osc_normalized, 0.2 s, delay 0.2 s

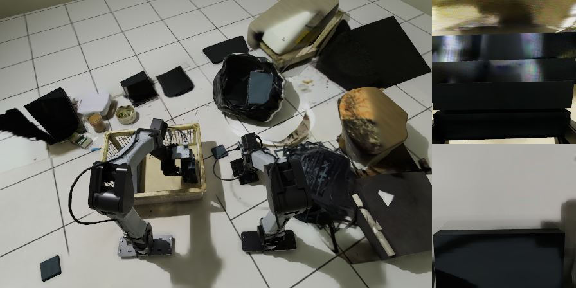R 310 -177 19, 32 7 -95, 22 -97 0, 97. L 293 103 94, 2 -44 -90, -100 -6 1, 77. Camera -181 -49 972, 55 0 -84, -3 -100 -2

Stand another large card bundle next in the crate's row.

[-0.040, -0.008, -0.023, -0.001, 0.005, 0.000, -1.00, -0.004, 0.000, -0.023, 0.000, 0.000, 0.000, -0.25]
